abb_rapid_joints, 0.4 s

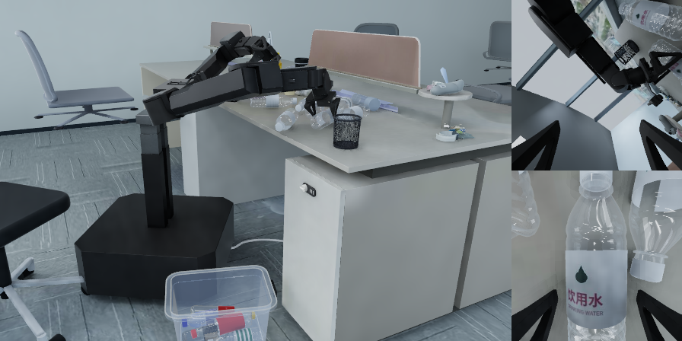R joints -110 21 110 -52 -109 37 67, 607 -98 785, 21 31 -93, 91 -41 7, 80. L joints -44 -130 74 113 -10 -7 16, 385 49 994, 38 -91 -16, 58 37 -73, 81. Camera 524 -1827 1184, -10 93 -34, 99 11 0
T_ROB_R: MoveAbsJ [-110.1,20.6,110.2,-52.3,-108.5,37.2,67.0], vmax, fine, tool0;
T_ROB_R: g_MoveTo 79.9;
T_ROB_L: MoveAbsJ [-44.4,-129.7,73.5,113.2,-10.0,-7.1,15.7], vmax, fine, tool0;
T_ROB_L: g_MoveTo 81.3;

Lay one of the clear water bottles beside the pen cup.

T_ROB_R: MoveAbsJ [-109.4,21.4,110.6,-53.3,-107.9,37.3,66.9], vmax, fine, tool0;
T_ROB_R: g_MoveTo 80.5;
T_ROB_L: g_MoveTo 82.9;
